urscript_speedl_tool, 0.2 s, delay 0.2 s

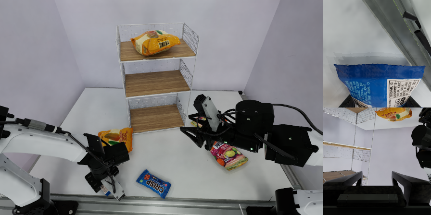R 86 365 338, -78 28 56, -55 11 -83, 54. L -219 655 284, -10 99 9, -66 0 -75, 56. Camera 668, 1 66 75, 100 -1 0

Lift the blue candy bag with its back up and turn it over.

speedl(in_tool([-0.001, 0.001, 0.002, 0.02, -0.02, -0.01]), a=5) # right
rq_move(109) # right
speedl(in_tool([0.000, 0.000, 0.000, 0.00, 0.00, 0.00]), a=5) # left
rq_move(132) # left
